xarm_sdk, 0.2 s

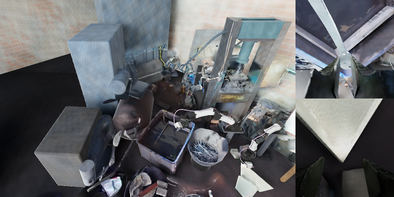R -138 25 44, -21 2 -98, 3 100 1, 71. L -7 774 467, 24 31 -92, 84 41 36, 20. Camera -1257 1092 1836, 78 5 -62, 6 -100 0
right.set_servo_cartesian([-137.9, 24.7, 43.5, 179.3, -12.0, 178.4])
right.set_gripper_position(694)
left.set_servo_cartesian([-6.6, 773.7, 467.2, 158.5, -9.2, 119.7])
left.set_gripper_position(198)

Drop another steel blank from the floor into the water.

right.set_servo_cartesian([-137.1, 22.5, 43.5, 179.4, -11.6, 178.7])
right.set_gripper_position(700)
left.set_servo_cartesian([-4.7, 791.9, 489.7, 155.5, -13.1, 121.9])
left.set_gripper_position(0)
